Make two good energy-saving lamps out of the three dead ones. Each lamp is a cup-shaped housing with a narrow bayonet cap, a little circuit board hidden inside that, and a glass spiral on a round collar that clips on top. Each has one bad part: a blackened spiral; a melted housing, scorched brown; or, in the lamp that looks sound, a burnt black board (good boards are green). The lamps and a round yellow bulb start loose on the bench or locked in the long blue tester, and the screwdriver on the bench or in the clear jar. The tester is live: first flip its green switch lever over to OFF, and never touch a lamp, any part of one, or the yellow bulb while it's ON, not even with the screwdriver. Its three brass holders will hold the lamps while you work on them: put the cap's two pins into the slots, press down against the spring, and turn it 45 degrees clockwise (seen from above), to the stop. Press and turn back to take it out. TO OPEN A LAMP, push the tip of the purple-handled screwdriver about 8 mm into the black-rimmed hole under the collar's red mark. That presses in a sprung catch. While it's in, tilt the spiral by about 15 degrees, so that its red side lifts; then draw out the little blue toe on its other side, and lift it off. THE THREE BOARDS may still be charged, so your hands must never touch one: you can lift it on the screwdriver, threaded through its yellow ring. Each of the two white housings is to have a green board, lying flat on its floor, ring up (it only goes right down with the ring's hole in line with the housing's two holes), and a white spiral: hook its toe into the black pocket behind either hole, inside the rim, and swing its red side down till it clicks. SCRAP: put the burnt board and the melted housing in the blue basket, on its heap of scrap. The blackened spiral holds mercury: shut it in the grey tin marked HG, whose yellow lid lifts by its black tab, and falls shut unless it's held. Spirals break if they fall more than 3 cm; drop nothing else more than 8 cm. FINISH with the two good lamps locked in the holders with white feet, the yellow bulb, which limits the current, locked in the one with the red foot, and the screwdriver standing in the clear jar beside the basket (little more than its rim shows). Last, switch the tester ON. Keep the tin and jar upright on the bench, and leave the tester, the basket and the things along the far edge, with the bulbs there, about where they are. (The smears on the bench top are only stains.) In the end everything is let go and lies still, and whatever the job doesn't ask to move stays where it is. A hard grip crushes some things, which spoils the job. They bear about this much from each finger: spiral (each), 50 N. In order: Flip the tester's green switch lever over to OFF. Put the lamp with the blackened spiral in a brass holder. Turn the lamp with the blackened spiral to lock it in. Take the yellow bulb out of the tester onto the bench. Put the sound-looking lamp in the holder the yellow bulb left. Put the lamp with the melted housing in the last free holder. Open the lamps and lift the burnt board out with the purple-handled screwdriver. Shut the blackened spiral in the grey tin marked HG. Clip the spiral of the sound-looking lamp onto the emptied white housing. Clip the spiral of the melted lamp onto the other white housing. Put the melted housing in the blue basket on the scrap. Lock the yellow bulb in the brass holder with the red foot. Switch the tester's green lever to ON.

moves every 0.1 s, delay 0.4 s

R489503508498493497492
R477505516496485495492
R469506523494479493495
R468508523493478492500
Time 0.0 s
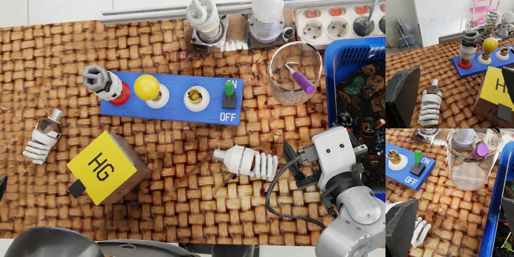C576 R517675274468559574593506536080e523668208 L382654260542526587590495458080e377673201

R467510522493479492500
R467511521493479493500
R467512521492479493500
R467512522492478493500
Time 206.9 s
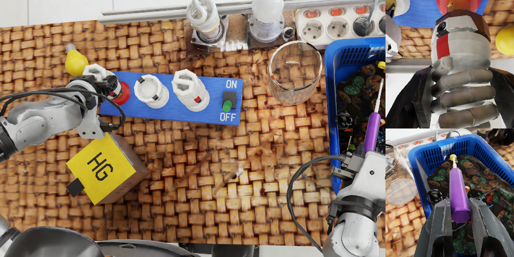C576 R539670267529553580593502465018e522653188 L418687306501583555400501501052e387624253

R508495499501502497490
R508496499501502497490
R507496499
R505498499
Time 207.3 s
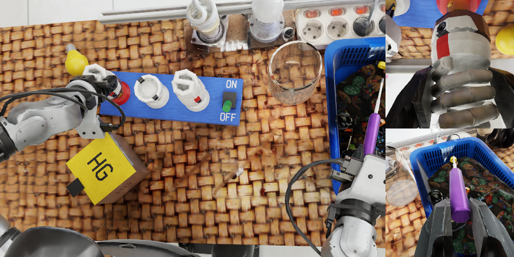C576 R539670267529551581594502465018e522654187 L418687306501583555400501501052e387624253

R503499499
hold
hold
hold
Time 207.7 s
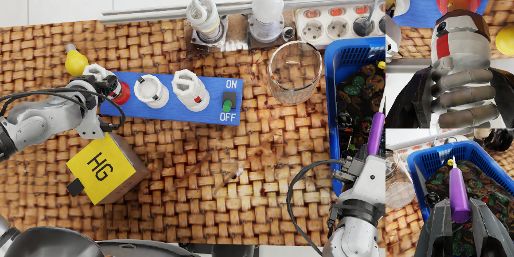C576 R541669267531550581593500464018e522654187 L418687306501583555400501501052e387624253

R494498514504496500490
R487496528509491499490
R486497529510490499490
R483498529510489499490
R480498531512489499490
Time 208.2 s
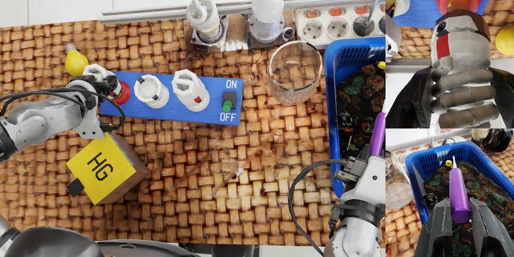C576 R541668266532549581593500463018e522654187 L418687306501583555400501501052e387624253

R482498527510491499490
R474501516509492501490
R465502508509491502490
R459500506510490502490
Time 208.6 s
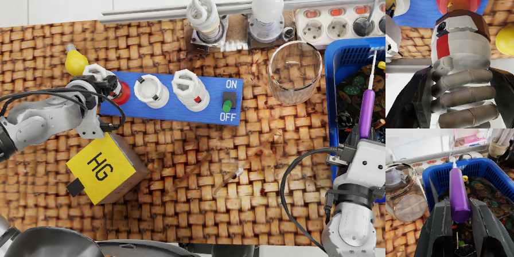C576 R536667276523539589597503475018e522658191 L418687306501583555400501501052e387624253

R456499504509488500490
R454500501507487498490
R451500500507486497490
R449499500507484496490
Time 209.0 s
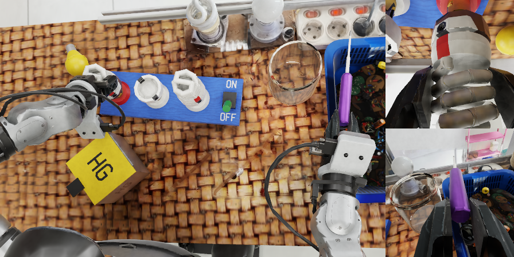C576 R530668281516530594598506482018e521663194 L418687306501583555400501501052e387624253

R449498501507483495490
R454498500506485494490
R454494501507486493490
R451489503510485493490
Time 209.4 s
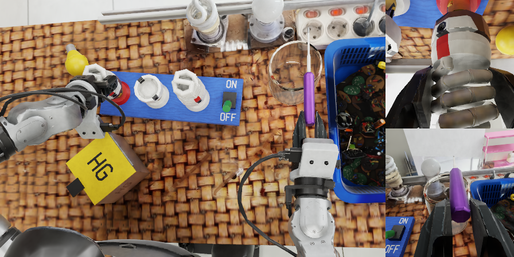C576 R515668282502521598600506496018e517668192 L418687306501583555400501501052e387624253

R457488503509486494490
R458487503510487494490e506501512
R456484503511487493490e509499517
R461484502510488494490
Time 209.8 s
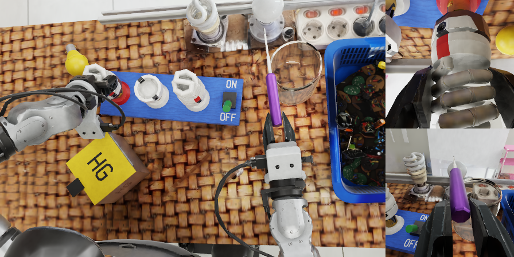C576 R501668282488514598599498512018e515670192 L418687306501583555400501501052e387624253

R461485501510488494490
R458485501511488493490
R462486500510489494490
R460495494507487496490
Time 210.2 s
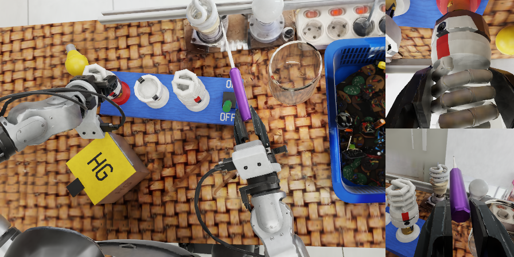C576 R489664284476505597596487525018e517671197 L418687306501583555400501501052e387624253

R457502489505485497490
R455503487504485497490
R463514484500487500490e500500503
R469523480495488503490e499499493
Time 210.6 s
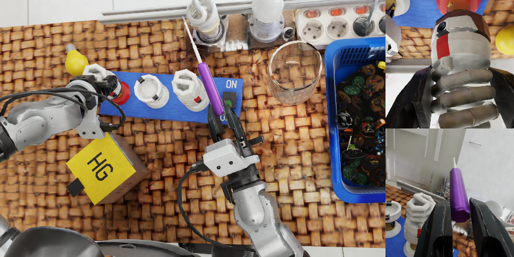C576 R478660285466498594591476533018e518673204 L418687306501583555400501501052e387624253

R473528477493489505490
R475529476492490506490
R477529476492490507490
R478530475491490507490
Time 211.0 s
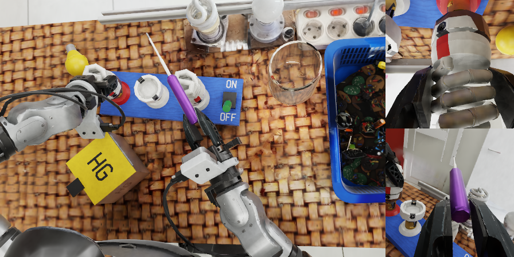C576 R467664282453498588585473545018e518673205 L418687306501583555400501501052e387624253

R479528476491491507490
R480525478492492507490
R481520481493493507490
R483515483495494507490
